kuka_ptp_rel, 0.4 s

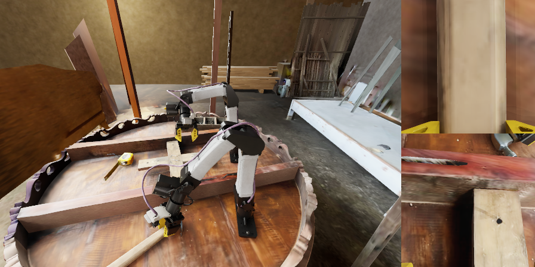R joints 15 99 90 -78 -51 -97, 279 -20 223, -16 76 -62, 93 32 15, 59. L joints 10 92 42 -14 -18 -32, 321 331 23, 36 37 -86, 72 -70 0, 31. Camera 149 713 663, 7 -87 -48, -100 -8 0

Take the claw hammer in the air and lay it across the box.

R: PTP_REL {A1 0.00, A2 0.00, A3 0.00, A4 0.00, A5 0.09, A6 0.03}
R: GRIP(60.2)
L: PTP_REL {A1 -1.55, A2 -8.63, A3 3.84, A4 -9.63, A5 2.72, A6 7.07}
L: GRIP(0.0)
